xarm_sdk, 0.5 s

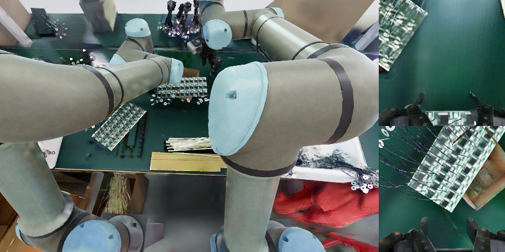R 665 -46 119, 0 -2 -100, 81 58 -1, 59. L 612 196 38, 0 0 -100, 100 5 0, 65. Camera 63 2 761, 44 3 -90, 3 -100 -2
right.set_servo_cartesian([665.0, -46.4, 118.7, -179.2, 1.1, 125.5])
right.set_gripper_position(575)
left.set_servo_cartesian([612.1, 196.0, 38.1, -180.0, 0.1, 92.6])
left.set_gripper_position(628)

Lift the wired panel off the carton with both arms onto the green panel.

right.set_servo_cartesian([666.0, -47.4, 112.1, -179.2, 1.1, 125.5])
right.set_gripper_position(579)
left.set_servo_cartesian([612.7, 200.7, 48.2, -180.0, 0.2, 92.6])
left.set_gripper_position(629)
